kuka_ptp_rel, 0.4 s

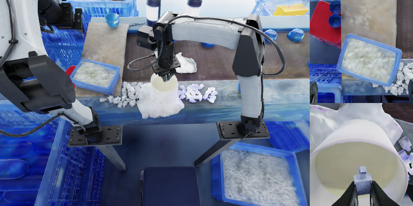R joints 58 120 107 -82 1 43, 205 14 118, -2 -9 -100, 27 -96 8, 17. L joints 13 77 97 -84 5 11, 272 358 308, 44 1 -90, 1 -100 0, 98. Camera -240 101 677, 50 -5 -86, -5 -100 3

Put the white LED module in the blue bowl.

R: PTP_REL {A1 -7.95, A2 -3.00, A3 -2.04, A4 -0.19, A5 -0.09, A6 0.08}
R: GRIP(10.4)
L: GRIP(98.2)
